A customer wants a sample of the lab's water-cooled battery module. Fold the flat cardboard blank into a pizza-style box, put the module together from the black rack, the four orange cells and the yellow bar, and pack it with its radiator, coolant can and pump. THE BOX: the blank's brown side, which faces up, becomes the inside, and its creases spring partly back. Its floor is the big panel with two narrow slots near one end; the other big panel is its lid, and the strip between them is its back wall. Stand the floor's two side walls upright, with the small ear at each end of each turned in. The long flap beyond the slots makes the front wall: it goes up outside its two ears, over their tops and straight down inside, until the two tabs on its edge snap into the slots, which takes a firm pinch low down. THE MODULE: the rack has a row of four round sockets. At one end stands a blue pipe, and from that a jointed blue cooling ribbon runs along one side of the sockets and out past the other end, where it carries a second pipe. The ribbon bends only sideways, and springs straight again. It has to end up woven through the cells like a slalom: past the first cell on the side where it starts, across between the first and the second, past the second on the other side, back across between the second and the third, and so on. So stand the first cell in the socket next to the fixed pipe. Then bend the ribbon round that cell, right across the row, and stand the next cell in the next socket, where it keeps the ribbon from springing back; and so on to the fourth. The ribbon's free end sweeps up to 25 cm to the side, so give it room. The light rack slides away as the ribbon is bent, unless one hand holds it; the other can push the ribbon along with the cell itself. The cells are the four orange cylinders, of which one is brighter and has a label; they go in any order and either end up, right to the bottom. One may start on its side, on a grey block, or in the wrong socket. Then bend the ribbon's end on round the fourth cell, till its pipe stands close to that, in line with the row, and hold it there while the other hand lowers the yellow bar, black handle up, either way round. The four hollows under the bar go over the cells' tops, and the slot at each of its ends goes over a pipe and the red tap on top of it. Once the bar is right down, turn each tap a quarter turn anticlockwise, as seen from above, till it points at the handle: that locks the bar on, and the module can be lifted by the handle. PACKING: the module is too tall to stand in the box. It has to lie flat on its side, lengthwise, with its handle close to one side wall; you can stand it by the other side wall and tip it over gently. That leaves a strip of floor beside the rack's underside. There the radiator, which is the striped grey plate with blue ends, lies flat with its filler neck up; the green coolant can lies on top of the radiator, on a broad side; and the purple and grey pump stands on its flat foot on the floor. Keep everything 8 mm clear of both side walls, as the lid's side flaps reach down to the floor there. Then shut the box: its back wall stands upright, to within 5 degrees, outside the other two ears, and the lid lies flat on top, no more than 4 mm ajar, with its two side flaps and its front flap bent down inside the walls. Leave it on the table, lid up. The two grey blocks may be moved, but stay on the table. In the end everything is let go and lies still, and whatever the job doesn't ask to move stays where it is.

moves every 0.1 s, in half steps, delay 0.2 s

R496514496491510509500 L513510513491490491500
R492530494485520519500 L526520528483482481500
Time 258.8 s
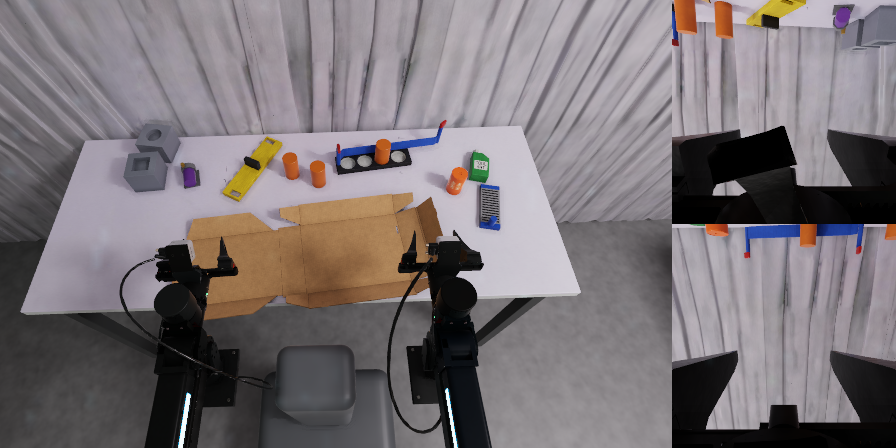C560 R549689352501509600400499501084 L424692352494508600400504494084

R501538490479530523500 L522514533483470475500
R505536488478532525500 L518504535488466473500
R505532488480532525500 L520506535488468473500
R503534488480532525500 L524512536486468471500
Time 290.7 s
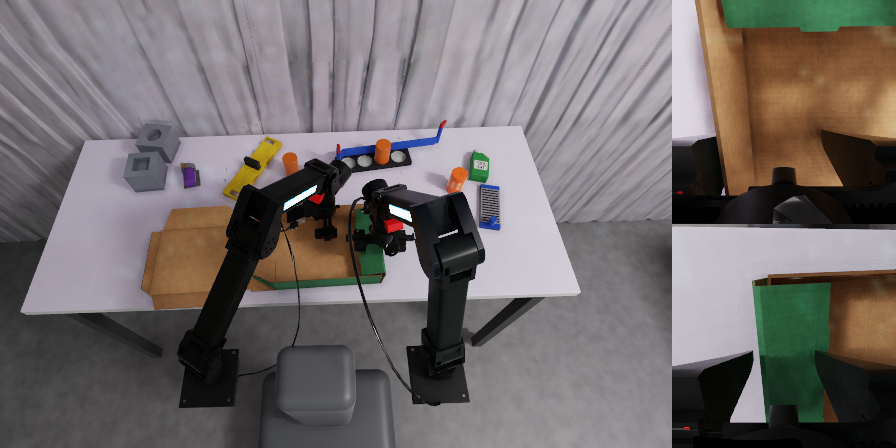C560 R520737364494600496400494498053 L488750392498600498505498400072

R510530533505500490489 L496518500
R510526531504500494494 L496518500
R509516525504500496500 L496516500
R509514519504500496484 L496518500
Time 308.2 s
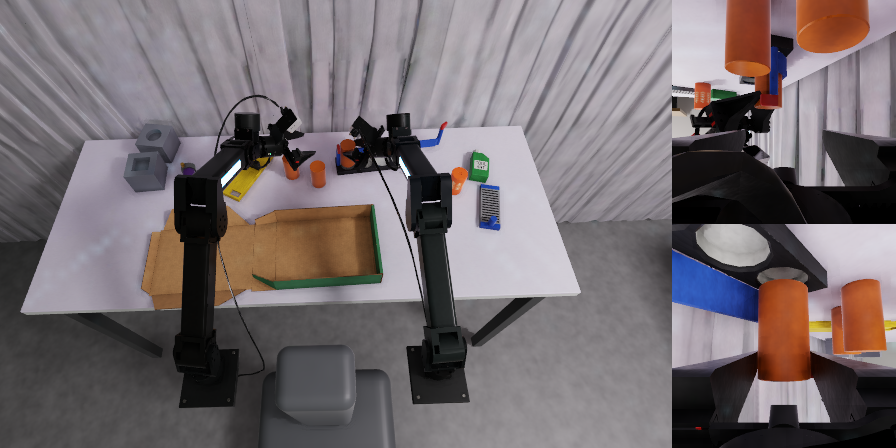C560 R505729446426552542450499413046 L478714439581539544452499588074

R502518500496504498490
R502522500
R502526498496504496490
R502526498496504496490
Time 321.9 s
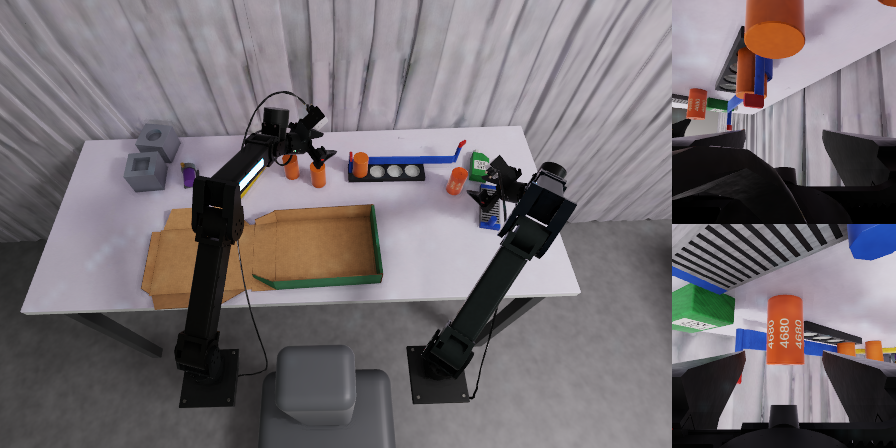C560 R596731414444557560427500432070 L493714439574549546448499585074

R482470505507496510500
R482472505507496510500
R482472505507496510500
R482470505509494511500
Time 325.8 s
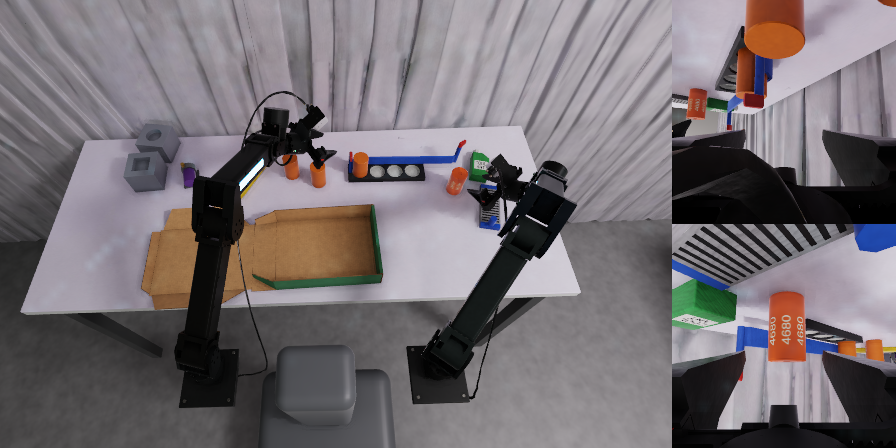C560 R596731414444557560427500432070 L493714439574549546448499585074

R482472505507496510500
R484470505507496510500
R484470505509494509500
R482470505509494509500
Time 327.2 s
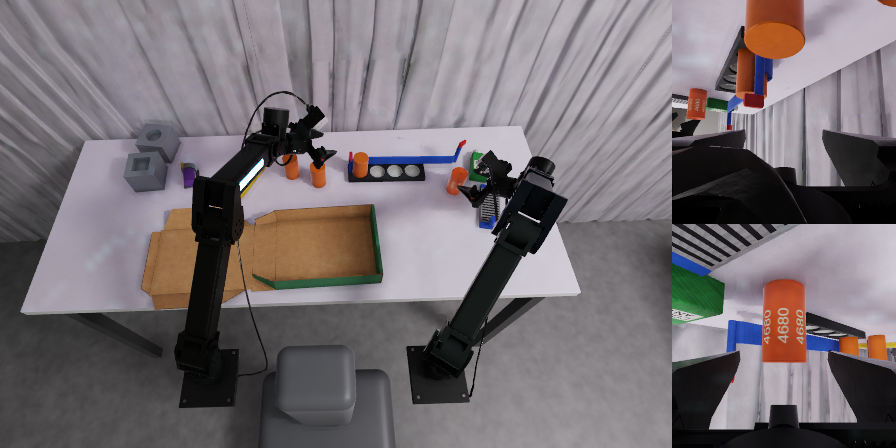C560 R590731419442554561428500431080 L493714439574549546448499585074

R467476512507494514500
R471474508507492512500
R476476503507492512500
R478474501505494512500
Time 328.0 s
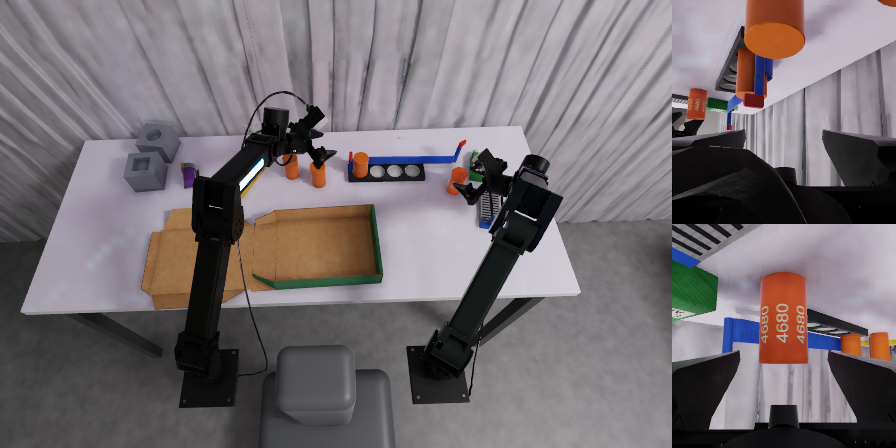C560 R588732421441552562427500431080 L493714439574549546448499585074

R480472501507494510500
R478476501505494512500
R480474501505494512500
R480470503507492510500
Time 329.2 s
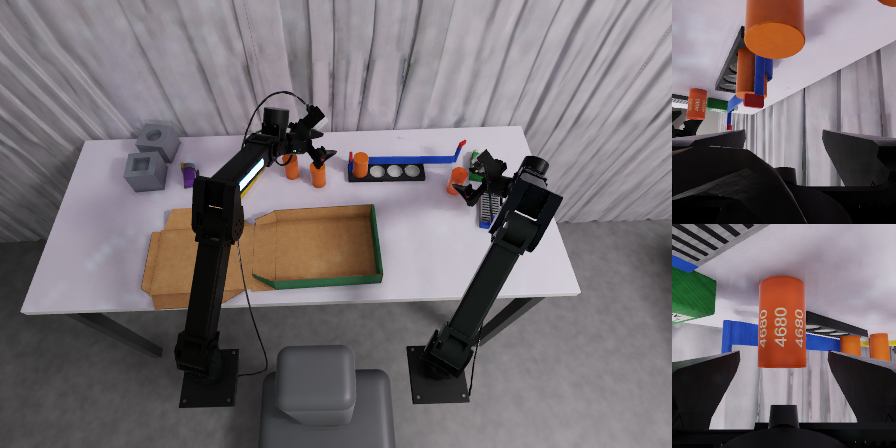C560 R588732421441552562427500431080 L493714439574549546448499585074

R478476501505494510500
R478474501505494512500
R480474501505494510500
R480472501507492510500
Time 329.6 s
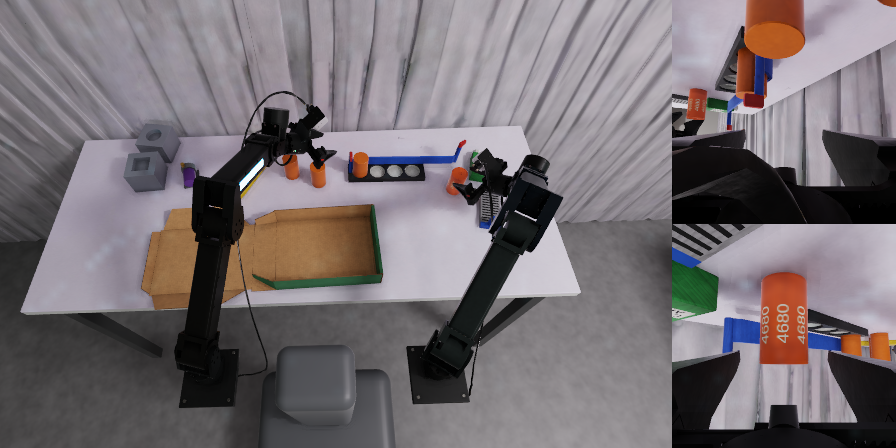C560 R588732421441552562427500431080 L493714439574549546448499585074

R480472501507492510500
R480472501507494510500
R480472503507494510500
R480472503507494510500
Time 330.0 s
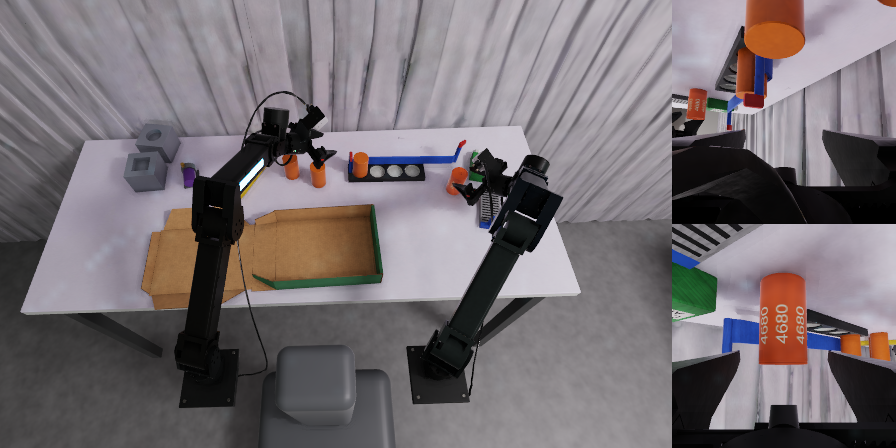C560 R588732421441552562427500431080 L493714439574549546448499585074

R480470503507492510500
R480470503507492510500
R480472503507494510500
R480474501507494510500
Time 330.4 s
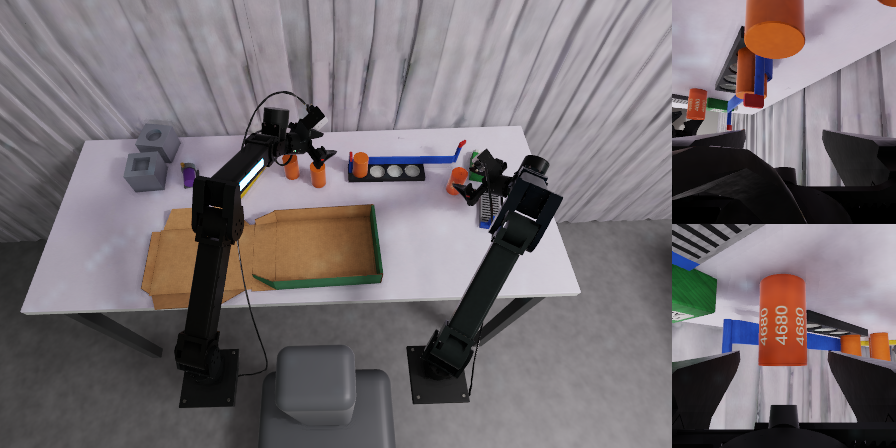C560 R588732421441552562427500431080 L493714439574549546448499585074

R480472501507492510500
R480470503507492510500
R480470503507494510500
R480472501507494510500
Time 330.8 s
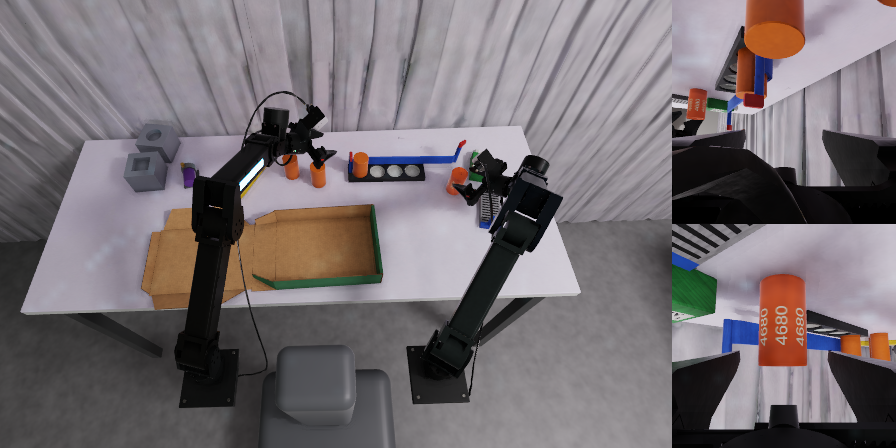C560 R588732421441552562427500431080 L493714439574549546448499585074

R480472501507492510500
R480470503507492510500
R480470503507494510500
R480472501507494510500
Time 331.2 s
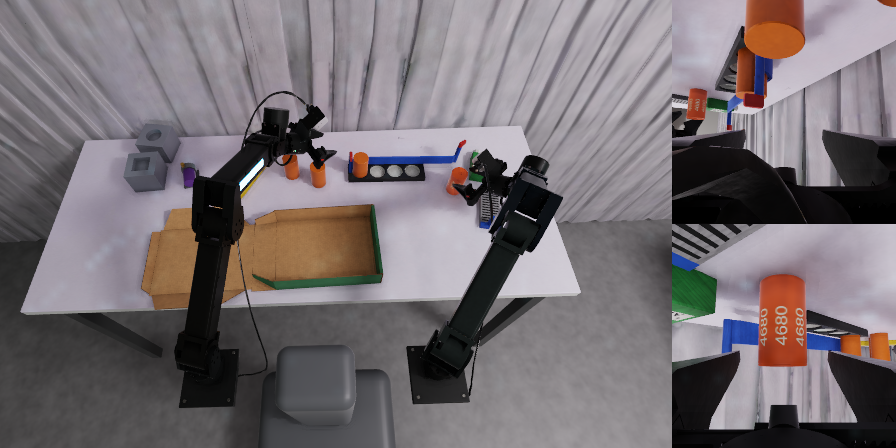C560 R588732421441552562427500431080 L493714439574549546448499585074

R480472501507494510500
R480470503507492510500
R480468503507492510500
R480470503507494510500
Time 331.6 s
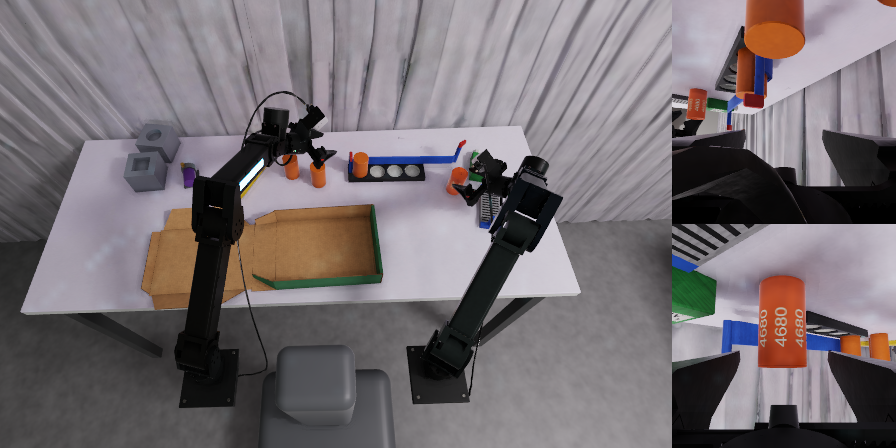C560 R588732421441552562427500431080 L493714439574549546448499585074

R480472501505494510500
R480472503507492510500
R480470503507492510500
R480472501507494510500
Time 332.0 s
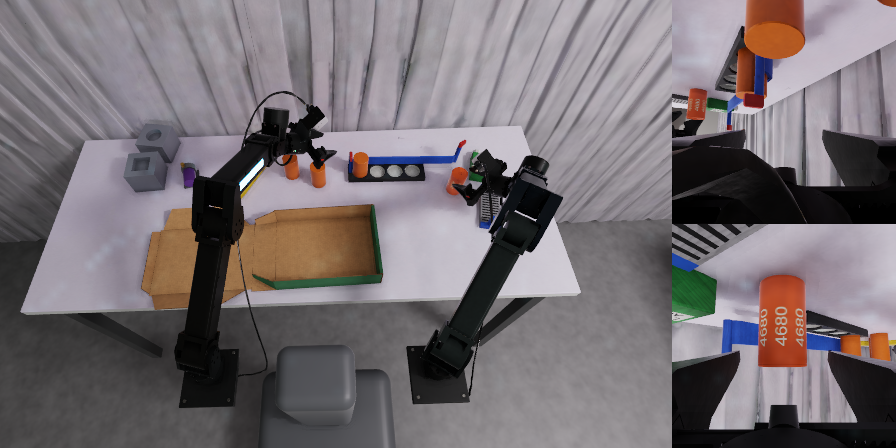C560 R588732421441552562427500431080 L493714439574549546448499585074

R480474501505494510500
R480472501507494510500
R480470503507492510500
R480470503507492510500
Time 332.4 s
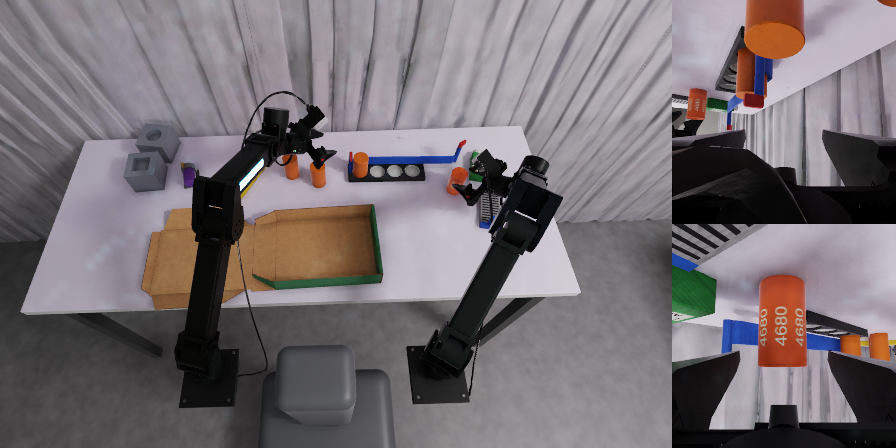C560 R588732421441552562427500431080 L493714439574549546448499585074

R480470503507494510500
R480474501505494510500
R480472501507494510500
R480470503507492510500
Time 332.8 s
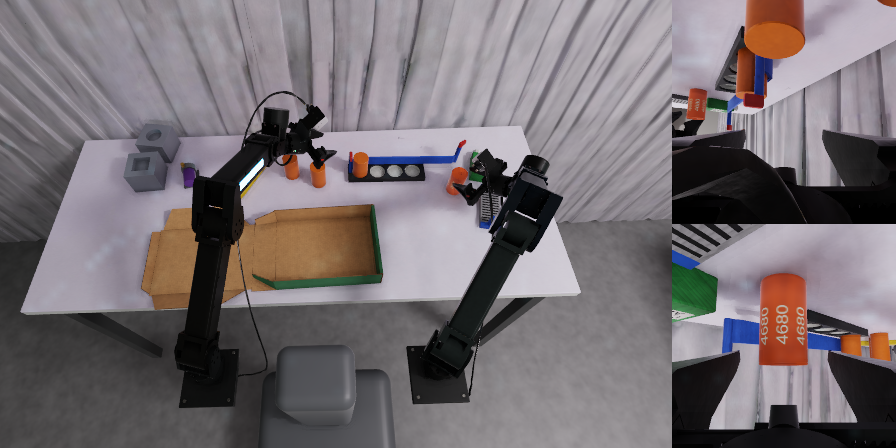C560 R588732421441552562427500431080 L493714439574549546448499585074

R480470503507492510500
R480470503507494510500
R480474501505494510500
R480472501505492510500
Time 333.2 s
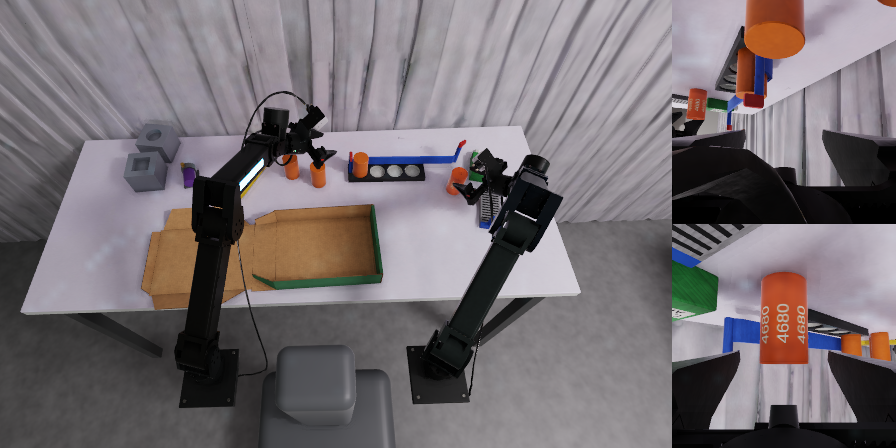C560 R588732421441552562427500431080 L493714439574549546448499585074

R480472503507492510500
R480474501507494510500
R480476501507494510500
R480474501507494510500
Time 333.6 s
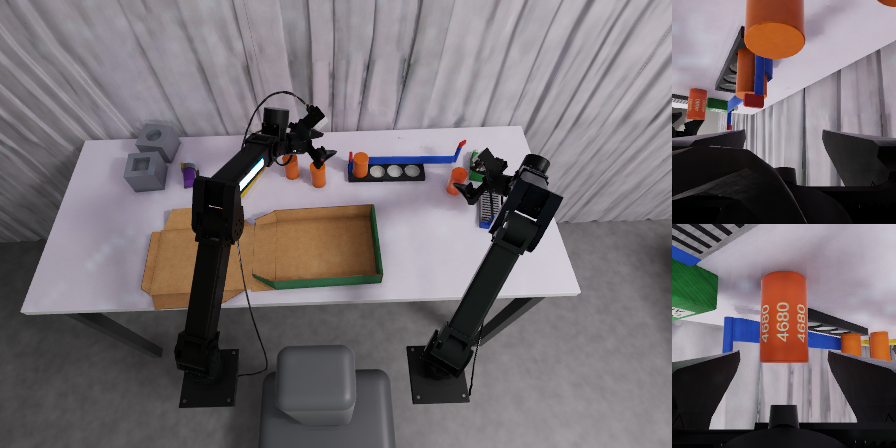C560 R588732421441552562427500431080 L493714439574549546448499585074

R480470503507494510500
R480470503507492510500
R480470503507492510500
R480470503507494510500
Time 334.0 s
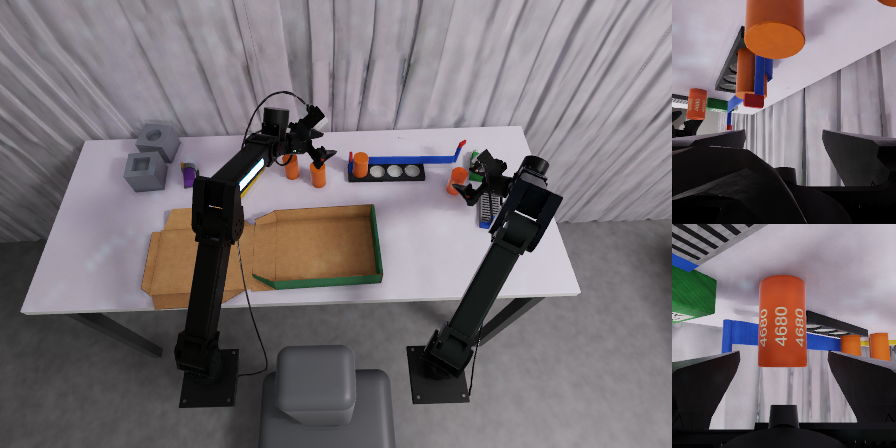C560 R588732421441552562427500431080 L493714439574549546448499585074

R480474501505494510500
R480472501505492510500
R480472501507492510500
R480474501507494510500
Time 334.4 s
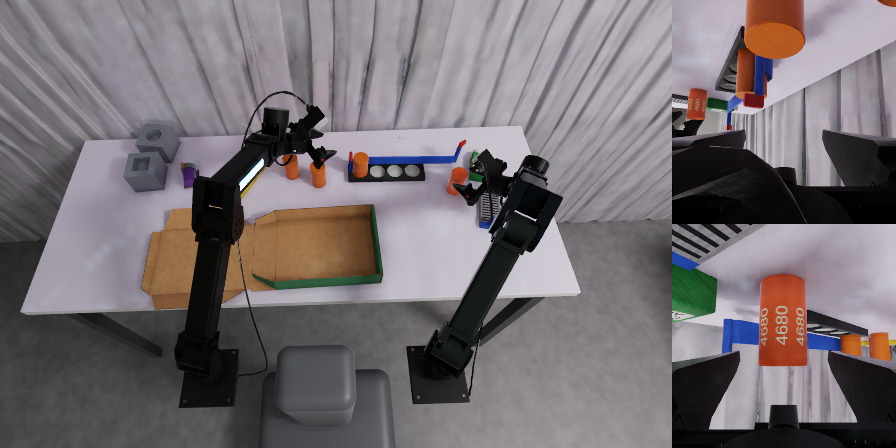C560 R588732421441552562427500431080 L493714439574549546448499585074

R480476501507494510500
R480472503507494510500
R482470503507494510500
R480470503507492510500
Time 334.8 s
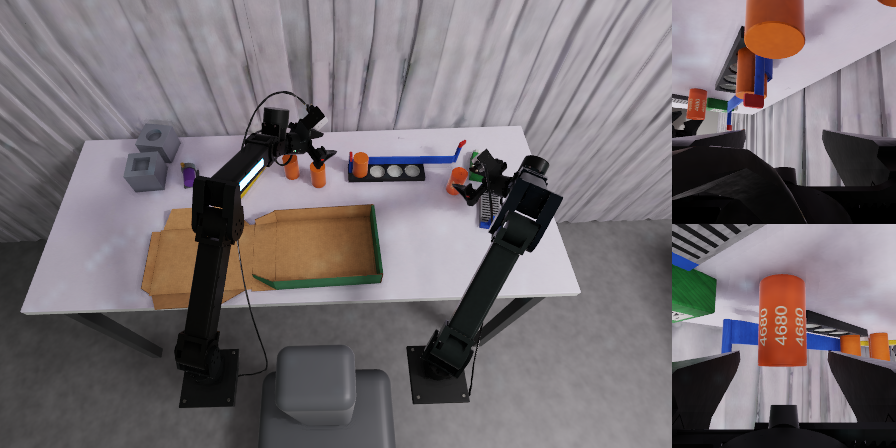C560 R588732421441552562427500431080 L493714439574549546448499585074

R480472503507492510500
R480472501507494510500
R480474501505494510500
R480472501505492510500
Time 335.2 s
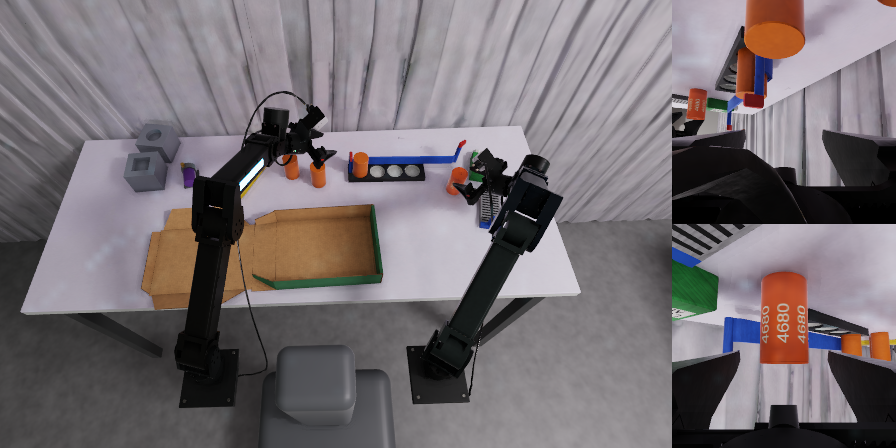C560 R588732421441552562427500431080 L493714439574549546448499585074

R480470503507492510500
R480474501507494510500
R480476501507494510500
R480474501507494510500
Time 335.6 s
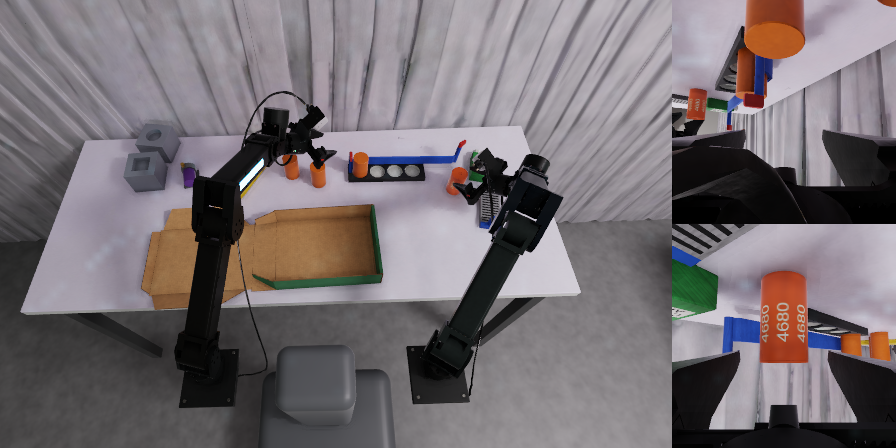C560 R588732421441552562427500431080 L493714439574549546448499585074

R480470503507494510500
R480470503505494510500
R482470503507492510500
R480470503507492510500
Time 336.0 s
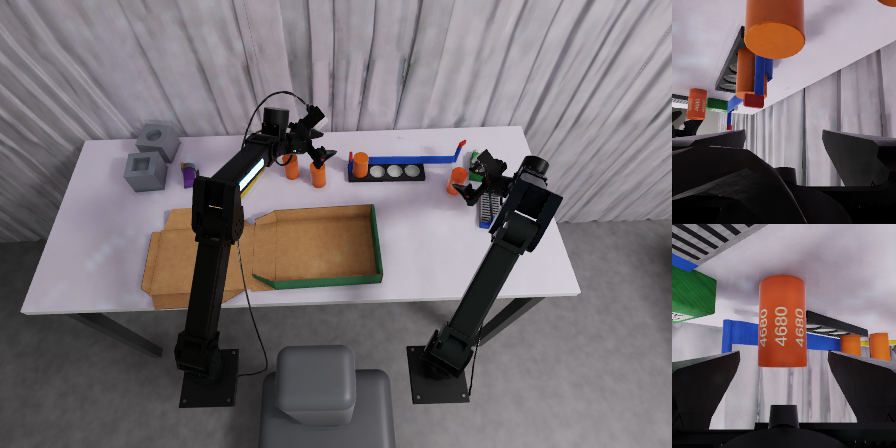C560 R587732421441552562427500431080 L493714439574549546448499585074

R480472501507494510500
R480474501505494510500
R480472501507494510500
R480470503507492510500
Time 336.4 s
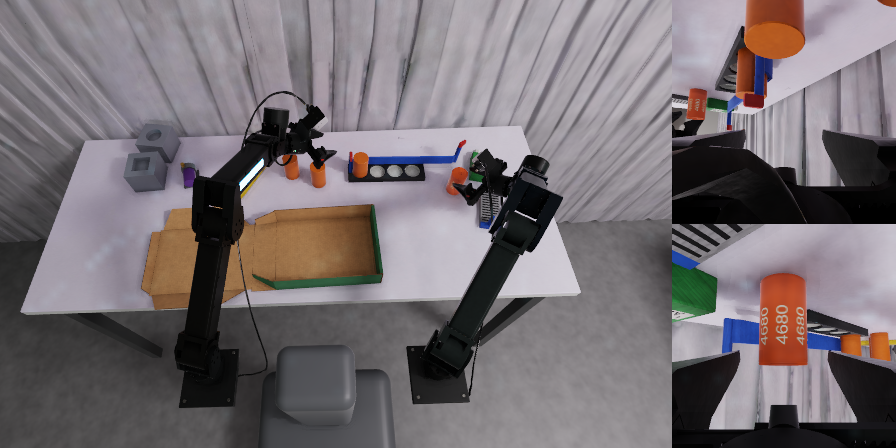C560 R588732421441552562427500431080 L493714439574549546448499585074

R482470503507492510500
R480470503507494510500
R478476501505494510500
R480474501505494510500
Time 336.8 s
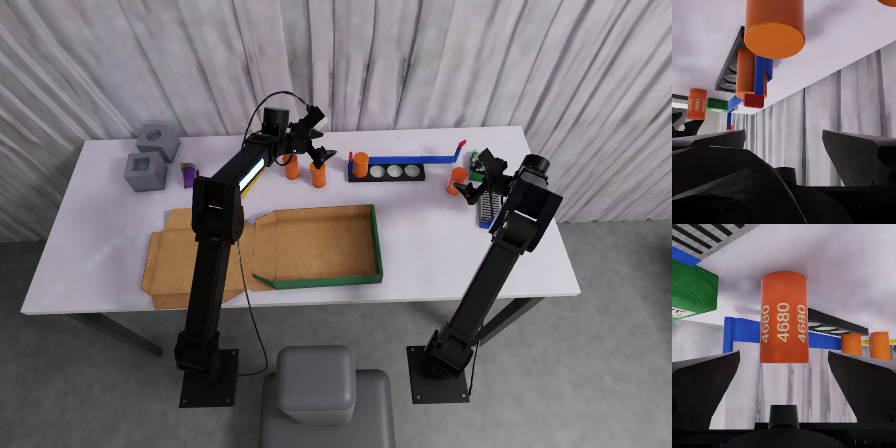C560 R588732421441552562427500431080 L493714439574549546448499585074

R480470503507492510500
R480472503507492510500
R480472501507494510500
R480474501505494510500
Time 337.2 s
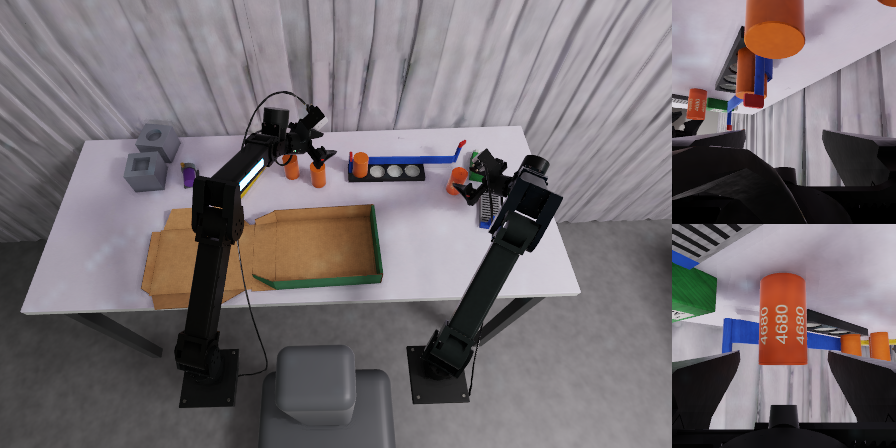C560 R588732421441552562427500431080 L493714439574549546448499585074

R480472501507494510500
R482470503507492510500
R480470503507492510500
R480472501507494510500
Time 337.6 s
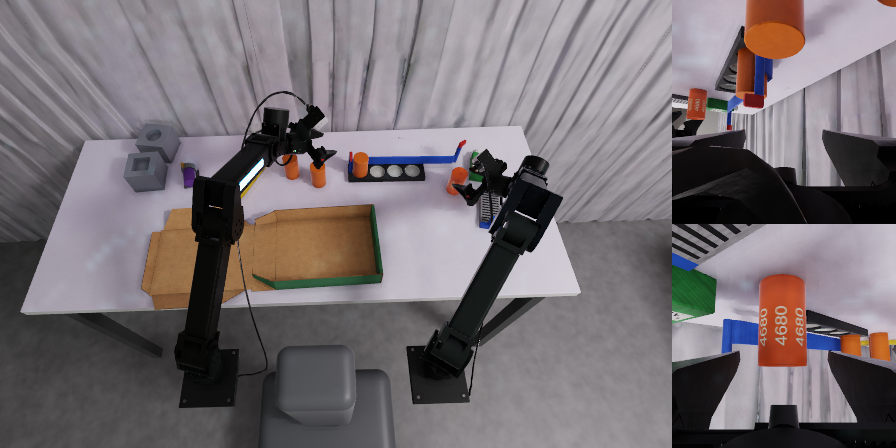C560 R588732421441552562427500431080 L493714439574549546448499585074

R480476501505494510500
R480472503507494510500
R482470503507494510500
R480470503507492510500
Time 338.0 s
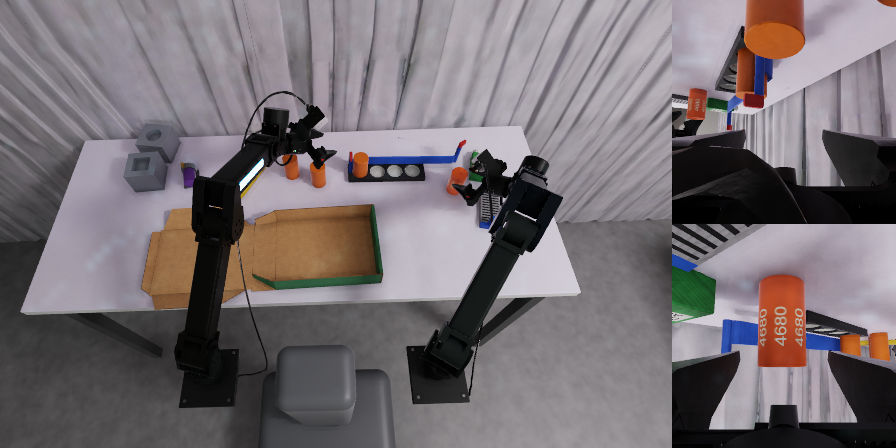C560 R588732421441552562427500431080 L493714439574549546448499585074

R480470501507492510500
R480472501507494510500
R480474501505494510500
R480472503507492510500
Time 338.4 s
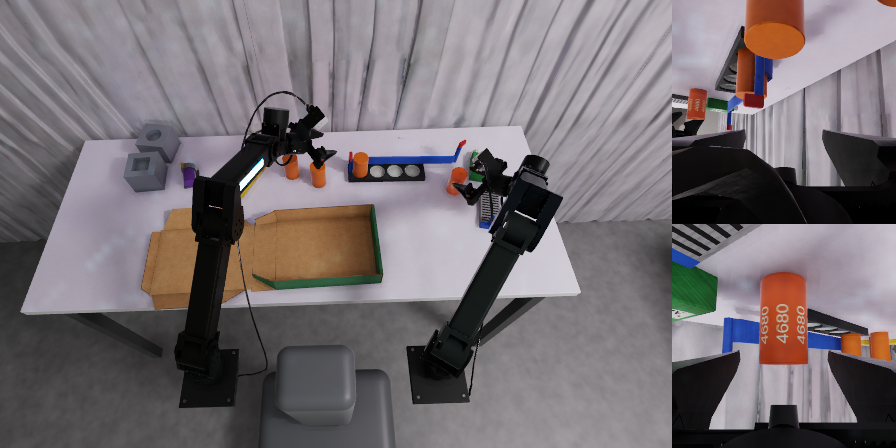C560 R588732421441552562427500431080 L493714439574549546448499585074

R482470503507492510500
R480472501507494510500
R480474501505494510500
R480474501505494510500
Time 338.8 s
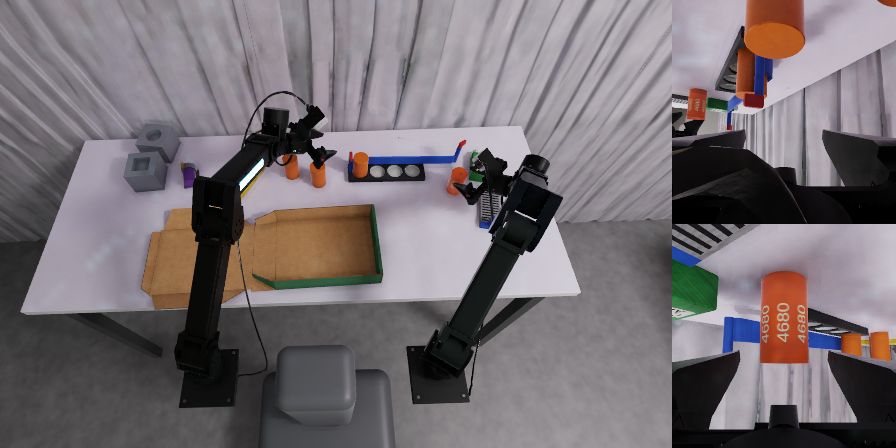C560 R588732421441552562427500431080 L493714439574549546448499585074

R482470503507494510500
R480472501507494510500
R480472503507494510500
R482470503507492510500
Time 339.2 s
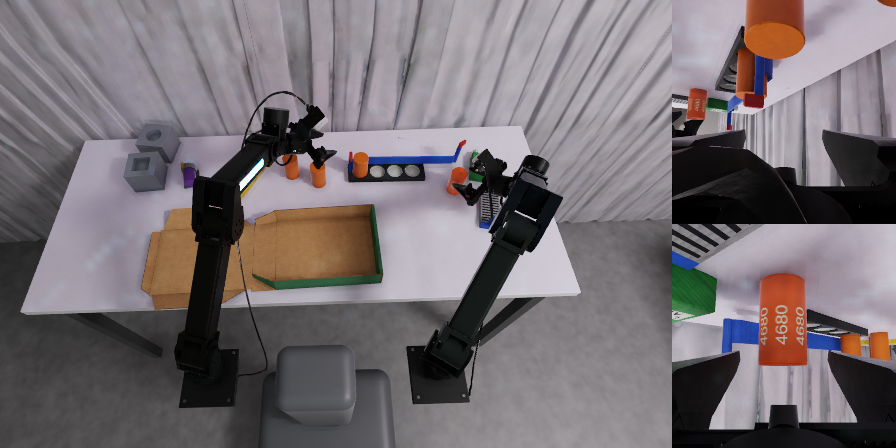C560 R587732421441552562427500431080 L493714439574549546448499585074

R482468503507492508500
R480472501507492510500
R480474499505494510500
R480474501505494510500
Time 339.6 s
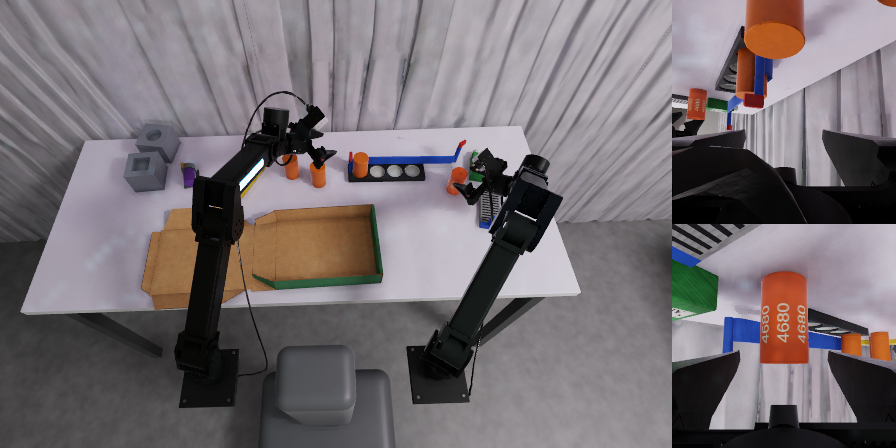C560 R588732421441552562427500431080 L493714439574549546448499585074

R480474501505494510500
R480472501507494510500
R480472503507494510500
R482470503507494510500
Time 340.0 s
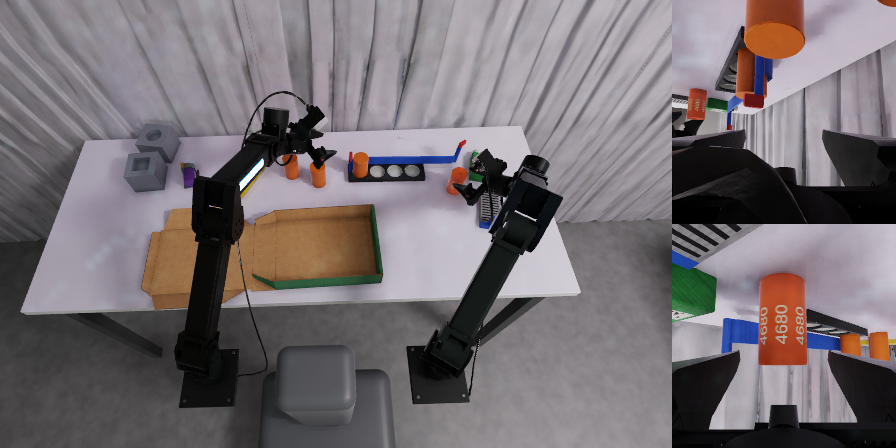C560 R587732421441552562427499431080 L493714439574549546448499585074

R482470503507492508500
R482470503507492508500
R480472503507494510500
R480474501505494510500
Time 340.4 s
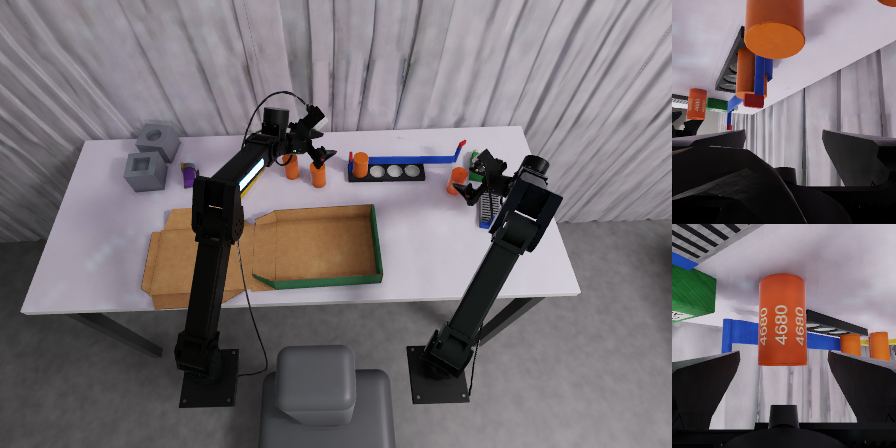C560 R588732421441552562428500431080 L493714439574549546448499585074

R480474501505494510500
R480472503507494510500
R482472503507494510500
R476476507507494510500 L527514492
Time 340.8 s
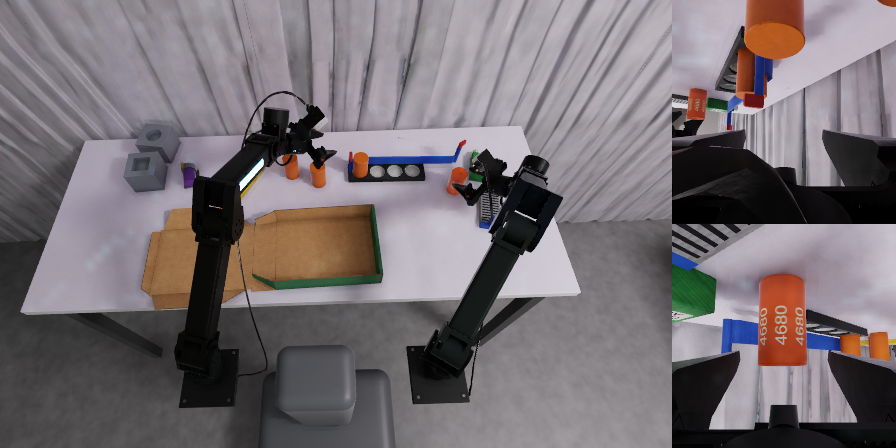C560 R587732421441552562427499431080 L493714439574549546448499585074

R469478512507492510500 L551528485
R465482514507492510500 L567538480
R467484512505492510460 L565546484
R471484510505494510460 L553554489
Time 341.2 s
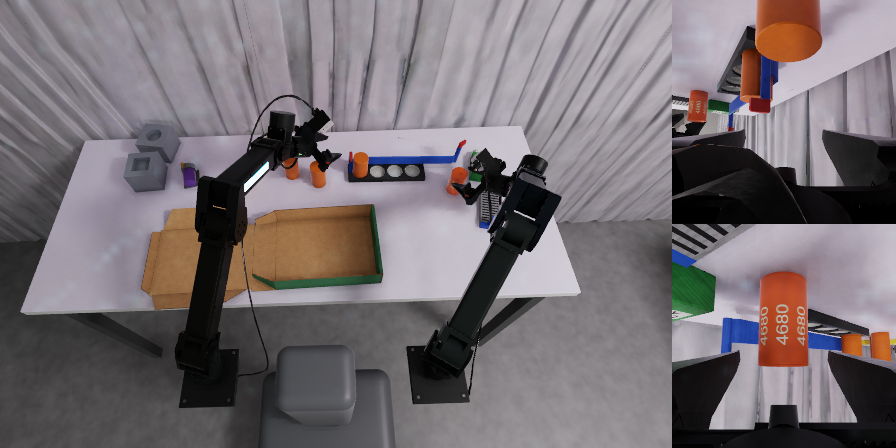C560 R586732422441551562428500431080 L498717437574549546448499585074

R475482509506494508460 L543552493
R478480507506494508460 L538546506
R478482503506494508460 L539540518
R480482503506494508460 L537532522
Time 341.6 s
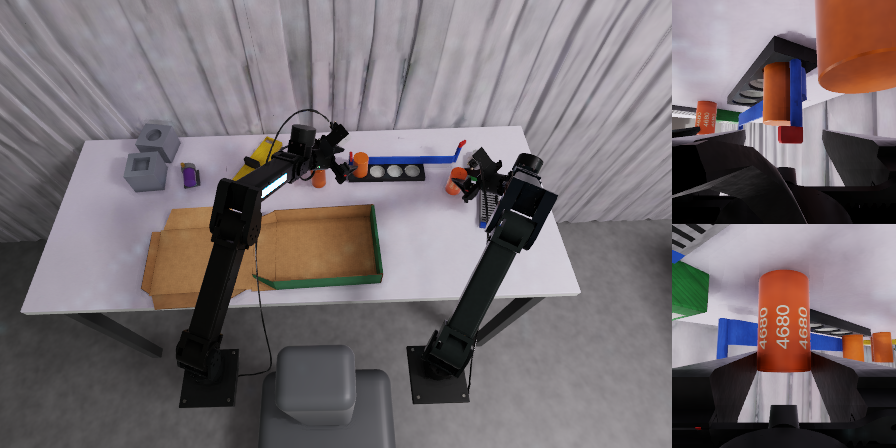C560 R585733424441551562428500431046 L509727435574549545448499586074

R480482501506494508460 L533528518
R480482501504494508490 L525522514500500500460
R480482501504494508490 L517518509498500500460
R480484501504494508490 L508512504498500500460
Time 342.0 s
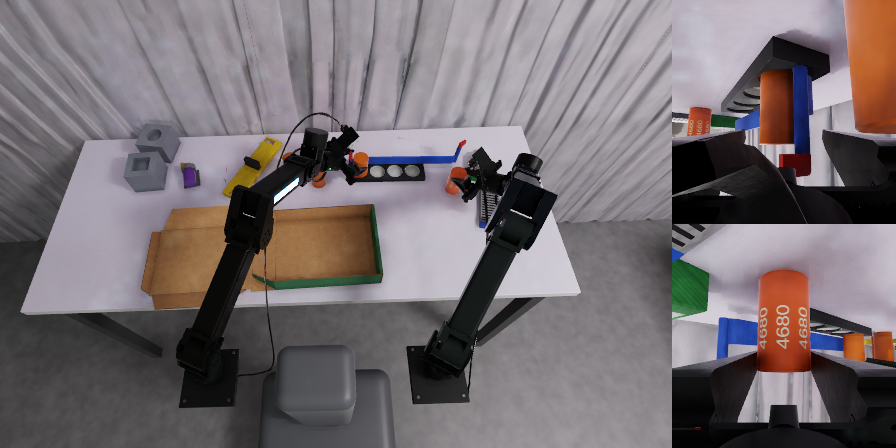C560 R585733424441551563427500431046 L516732439575548546448498586067

R480484501504494508490 L502506500498498500460
R480478499504494508490 L502508498500498500460
R480472499504494508490 L500508498500500502460
R486444493504494508490 L500508498
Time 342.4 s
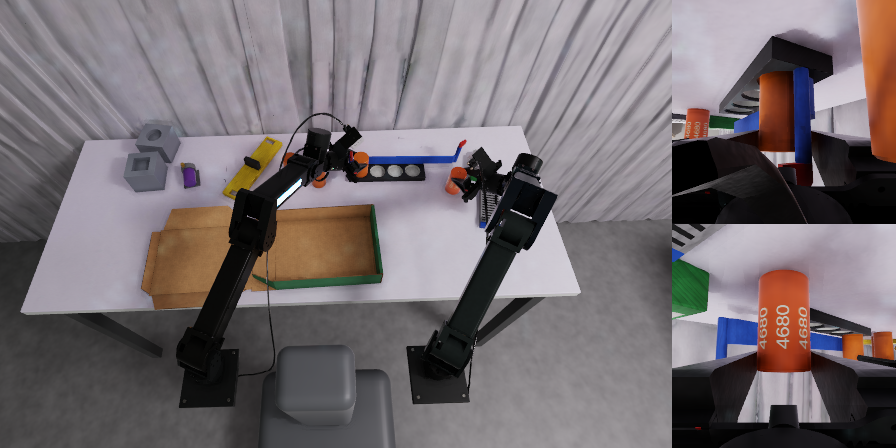C560 R585733424441551563427500431046 L517733440575547546448498586046

R495416486504494508490 L500508498
R494420492507492508490 L500508498
R474416506511492509490 L500508498
R449416515509492511490 L500510498
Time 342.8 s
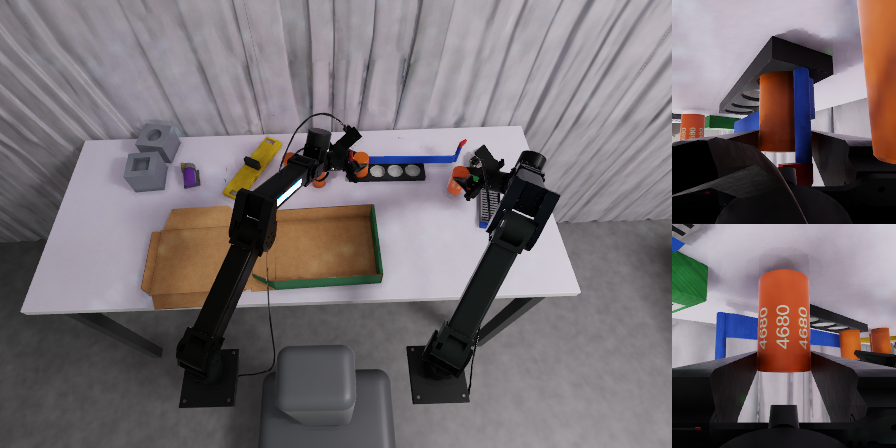C560 R586728422441553562427498432046 L517733440575548546448498586046

R426416530509492511490 L498520494496498504490
R419426539509492511490 L496530492492498506490
R417440539507492510490 L493540488490498505490
R419444539507492510490 L493538488490498505490
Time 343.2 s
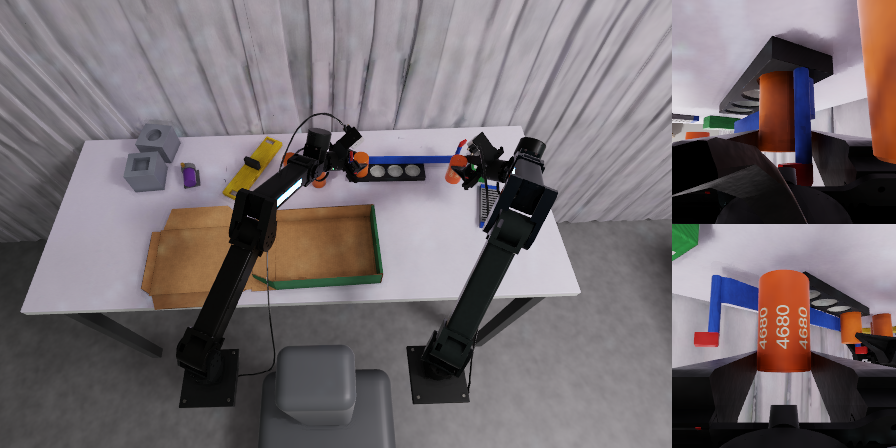C560 R580720426441552562427500431046 L518733440575548546448498586046

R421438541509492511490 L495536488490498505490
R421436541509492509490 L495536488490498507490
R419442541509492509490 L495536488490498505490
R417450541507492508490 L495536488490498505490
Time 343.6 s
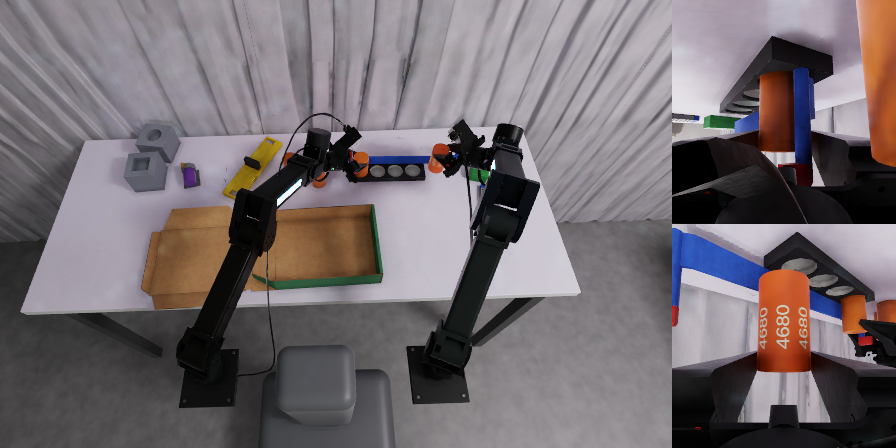C560 R568716434441552561428499431046 L517733440575547546449498586046

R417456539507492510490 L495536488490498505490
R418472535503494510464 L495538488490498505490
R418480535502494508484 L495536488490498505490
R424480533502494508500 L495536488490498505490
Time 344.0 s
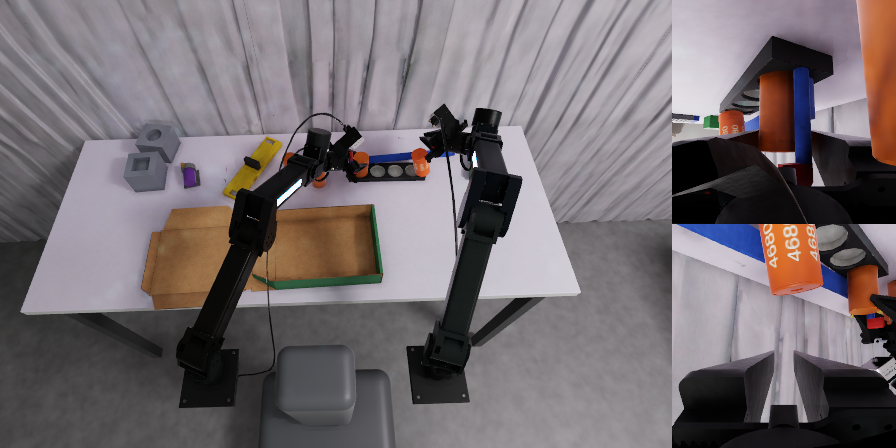C560 R554711443440550563428500431000 L518733440575547546449498586046

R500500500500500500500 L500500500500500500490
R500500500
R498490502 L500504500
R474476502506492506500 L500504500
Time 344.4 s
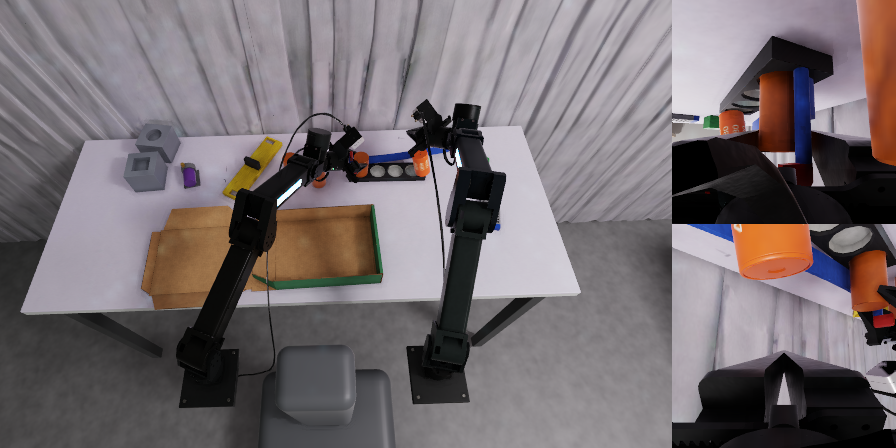C560 R549713447443552563426500432000 L518733440575547546449498586046

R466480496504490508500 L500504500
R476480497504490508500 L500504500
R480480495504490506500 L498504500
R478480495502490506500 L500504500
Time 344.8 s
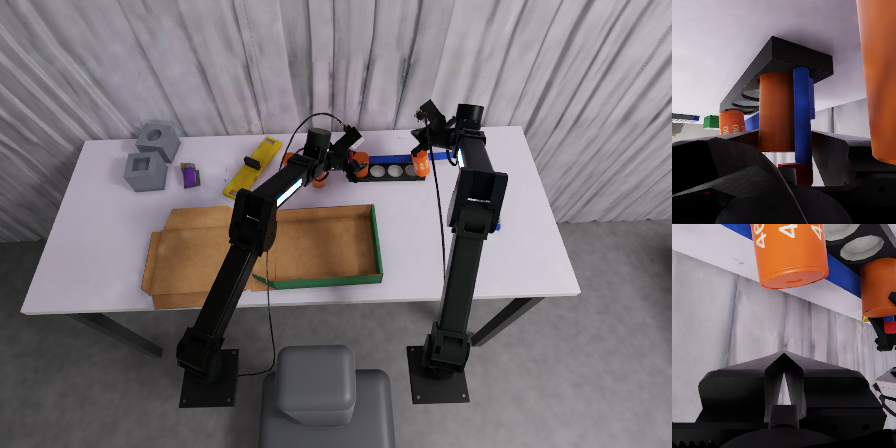C560 R551713448445553564425502434000 L518733440575548546449498586046

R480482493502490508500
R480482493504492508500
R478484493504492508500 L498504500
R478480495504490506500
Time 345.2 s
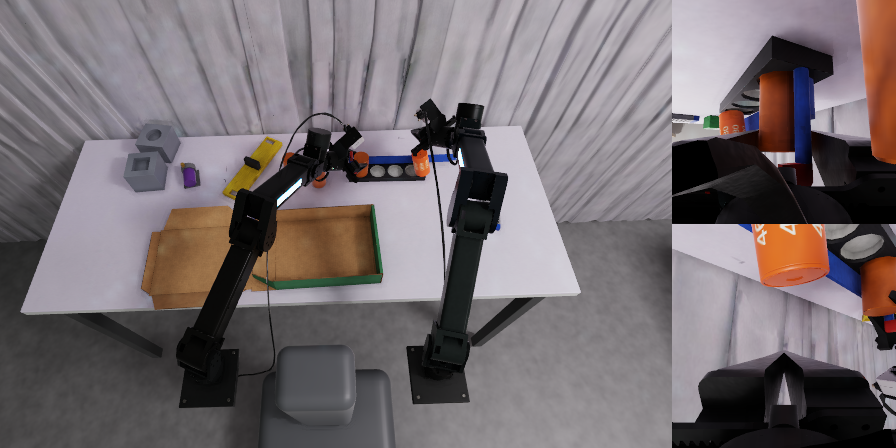C560 R551713448445553564425502434000 L518733440575548546449498586046

R480474497506490506500
R478474497504490506500
R478478495504490506500
R478480495504490506500
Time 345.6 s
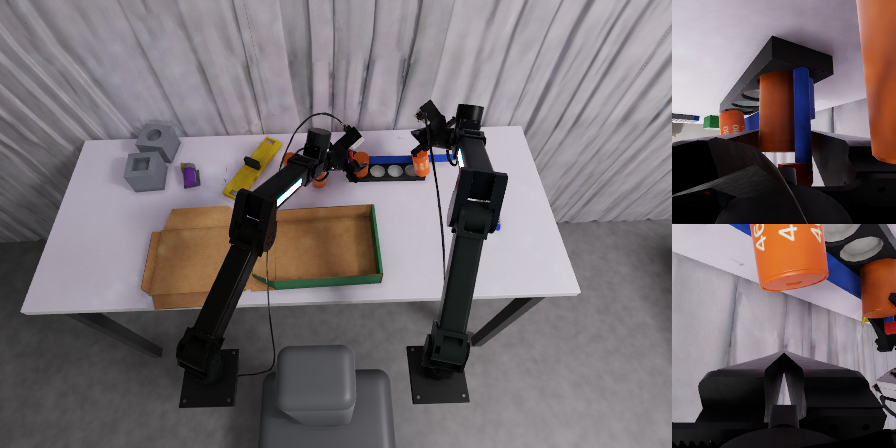C560 R551713448445553564425501434000 L518733440575548546449498586046

R478482493504490508500
R478482493504490508500
R478482495504490508500
R478480495504490506500
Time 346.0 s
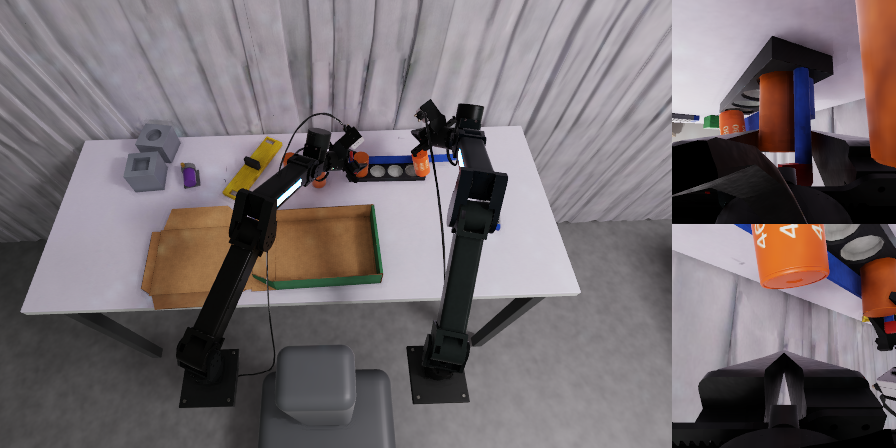C560 R551713448445553564425501434000 L518733440575547546449498586046

R478478495504490506500
R491482479502490500525
R502486462500490494525
R513486453501490490540
R515480455503490488527
